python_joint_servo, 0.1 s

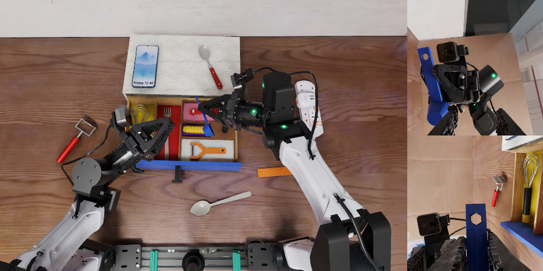R joints 12 89 59 -2 -59 55, 360 -32 242, 26 92 -29, 3 -31 -95, 15. L joints -17 72 21 65 38 -98, 301 56 286, 58 -79 19, -15 13 98, 29. Camera 75 -21 866, 32 -1 -95, -1 -100 1
right.servo_j([0.206, 1.554, 1.036, -0.035, -1.036, 0.963])
right.gripper.move(0.015)
left.servo_j([-0.302, 1.249, 0.369, 1.128, 0.658, -1.707])
left.gripper.move(0.029)

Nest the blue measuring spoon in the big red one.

right.servo_j([0.185, 1.757, 1.302, -0.393, -1.083, 0.299])
right.gripper.move(0.000)
left.servo_j([-0.156, 1.028, 0.345, 0.682, 0.619, -1.218])
left.gripper.move(0.030)
